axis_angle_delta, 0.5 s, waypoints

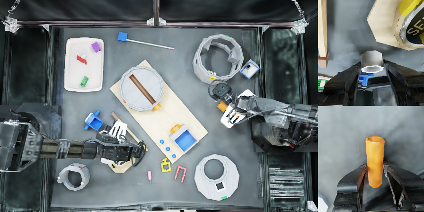R 65 -291 20, 0 -1 -100, 74 -68 1, 28. L -25 203 23, 17 47 -86, -94 34 0, 38. Camera 7 6 846, 10 -2 -99, 0 -100 2

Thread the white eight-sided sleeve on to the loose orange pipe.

right position: 2.5 4.4 5.7; rotation: -0.34 -0.40 0.85 29.3; gripper: 0.0
left position: 0.1 -0.3 2.9; rotation: -0.58 0.50 0.64 4.6; gripper: 0.0
